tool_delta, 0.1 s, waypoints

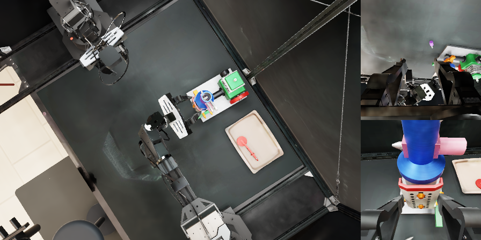R 46 920 83, 66 65 38, 49 1 -87, 50. L -195 859 203, 39 81 -43, 73 1 68, 44. Camera 1059, 0 100 4, 100 0 0

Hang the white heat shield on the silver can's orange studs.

R498500498499499500458 L499500500500501499501
